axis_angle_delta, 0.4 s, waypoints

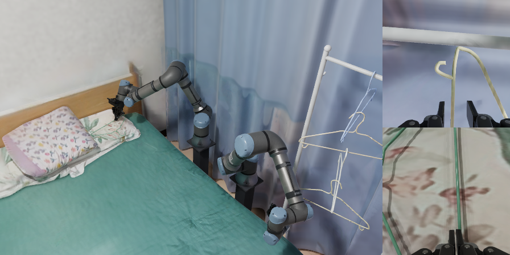R 440 -799 108, 39 4 -92, 24 -97 6, 5. L 53 682 213, -97 -23 -1, 1 -8 100, 30. Camera 1254 1326 1598, -48 -65 -58, -81 59 0

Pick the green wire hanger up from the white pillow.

right position: 0.1 -0.1 4.0; rotation: -0.73 -0.68 -0.02 0.5; gripper: 0.0
left position: 0.0 0.0 0.0; rotation: -0.87 0.11 0.48 0.4; gripper: 3.0
